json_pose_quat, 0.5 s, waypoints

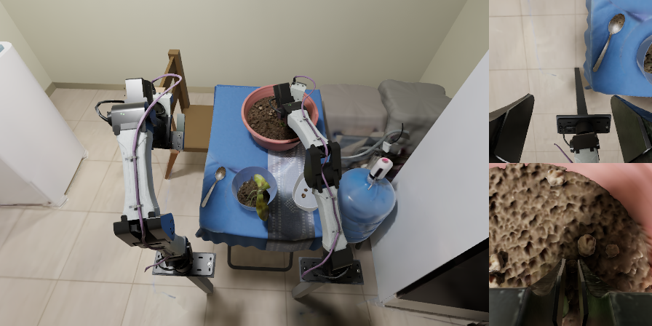R 606 -129 99, 70 -31 -64, -39 -92 2, 13. L 279 291 317, 48 -2 -88, -3 -100 1, 87. Camera -176 32 988, 52 3 -86, 4 -100 0
{"right": {"position": [0.606, -0.129, 0.099], "rotation": [0.094, 0.888, -0.173, 0.415], "gripper": 0.013}, "left": {"position": [0.279, 0.291, 0.317], "rotation": [0.007, 0.969, -0.012, 0.248], "gripper": 0.087}}

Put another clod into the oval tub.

{"right": {"position": [0.582, -0.137, 0.142], "rotation": [0.101, 0.891, -0.181, 0.403], "gripper": 0.000}}
